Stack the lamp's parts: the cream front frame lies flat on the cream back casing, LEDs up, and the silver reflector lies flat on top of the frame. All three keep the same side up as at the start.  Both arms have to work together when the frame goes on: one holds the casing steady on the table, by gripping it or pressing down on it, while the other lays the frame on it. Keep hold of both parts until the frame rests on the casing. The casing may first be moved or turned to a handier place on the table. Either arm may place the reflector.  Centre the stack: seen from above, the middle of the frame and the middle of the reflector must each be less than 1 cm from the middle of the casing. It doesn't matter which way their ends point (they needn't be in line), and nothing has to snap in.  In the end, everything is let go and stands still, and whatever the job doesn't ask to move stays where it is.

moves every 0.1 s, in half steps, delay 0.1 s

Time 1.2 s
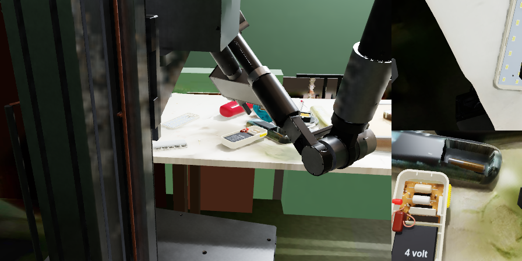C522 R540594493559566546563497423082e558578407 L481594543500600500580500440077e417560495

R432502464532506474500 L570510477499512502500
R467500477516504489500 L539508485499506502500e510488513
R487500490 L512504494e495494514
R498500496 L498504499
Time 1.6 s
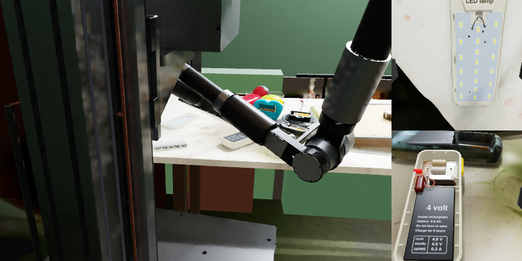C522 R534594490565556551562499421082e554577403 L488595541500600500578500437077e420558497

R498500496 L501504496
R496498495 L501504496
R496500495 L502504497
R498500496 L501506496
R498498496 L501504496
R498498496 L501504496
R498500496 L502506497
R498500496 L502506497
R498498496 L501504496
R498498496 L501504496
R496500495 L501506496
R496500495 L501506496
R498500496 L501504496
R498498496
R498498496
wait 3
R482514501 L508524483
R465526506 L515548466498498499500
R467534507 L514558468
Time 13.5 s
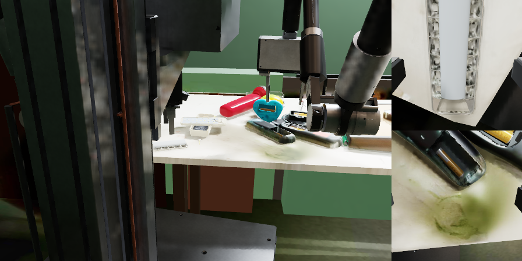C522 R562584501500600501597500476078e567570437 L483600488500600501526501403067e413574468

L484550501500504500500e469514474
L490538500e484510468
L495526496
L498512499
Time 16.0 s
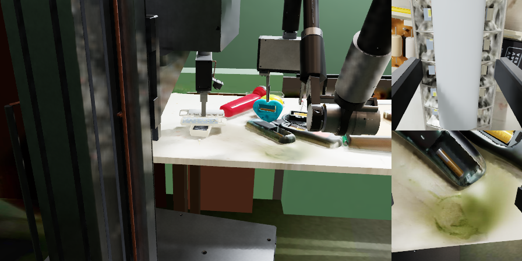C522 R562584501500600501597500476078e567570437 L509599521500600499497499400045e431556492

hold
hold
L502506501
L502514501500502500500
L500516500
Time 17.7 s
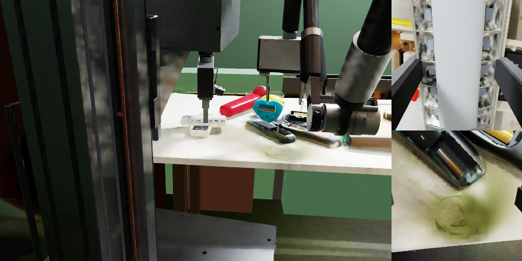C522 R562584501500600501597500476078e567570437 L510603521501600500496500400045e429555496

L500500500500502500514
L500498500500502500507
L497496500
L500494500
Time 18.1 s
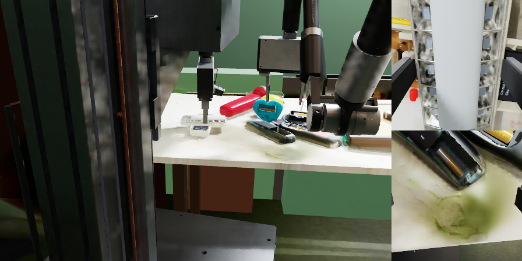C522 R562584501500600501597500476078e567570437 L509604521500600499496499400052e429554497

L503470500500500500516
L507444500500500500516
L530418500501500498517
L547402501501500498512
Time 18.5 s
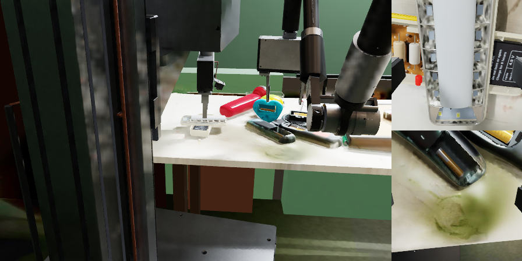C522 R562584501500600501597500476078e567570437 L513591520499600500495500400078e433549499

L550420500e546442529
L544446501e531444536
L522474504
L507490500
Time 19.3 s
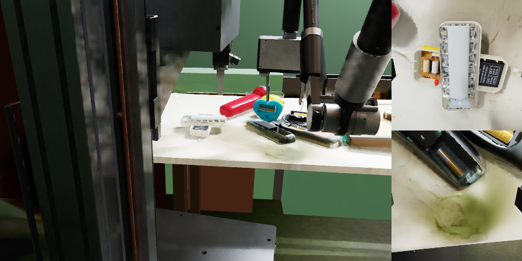C522 R562584501500600501597500476078e567570437 L520581521501600500495500400080e440541503

hold
hold
hold
hold
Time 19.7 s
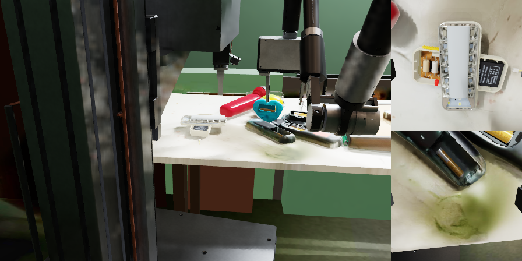C522 R562584501500600501597500476078e567570437 L520581521501600500495500400080e440541503

hold
hold
hold
hold
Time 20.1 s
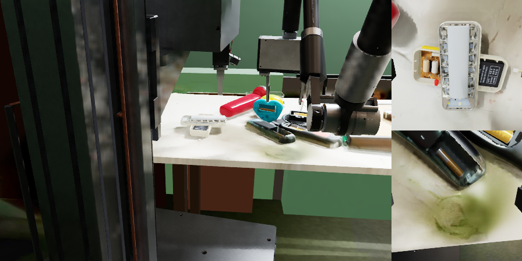C522 R562584501500600501597500476078e567570437 L520581521501600500495500400080e440541503

done
